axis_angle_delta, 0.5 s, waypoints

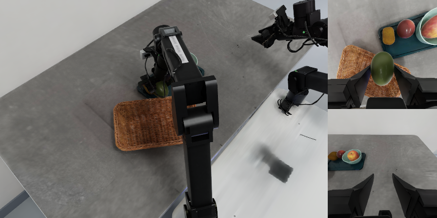R 229 -349 178, 82 -3 -58, -3 -100 1, 48. L 365 65 132, 23 0 -97, -29 -95 -7, 56. Camera -29 486 814, 38 -44 -81, -75 -66 0

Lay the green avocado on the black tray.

right position: 0.0 0.0 0.0; rotation: 0.26 0.73 0.63 0.1; gripper: 4.8
left position: 1.4 -8.9 -3.2; rotation: -0.03 0.02 -1.00 34.0; gripper: 1.6
